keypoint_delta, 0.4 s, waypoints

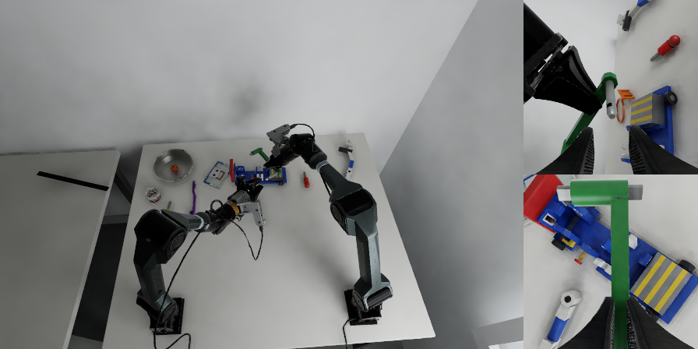R 40 886 655, -38 89 26, 77 14 62, 11. L -19 882 566, 62 23 75, 16 90 -41, 28. Camera 1029, 0 82 57, 100 1 0

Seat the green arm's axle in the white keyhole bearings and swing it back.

R500500500509501507492498493 L513506506504487503513491490
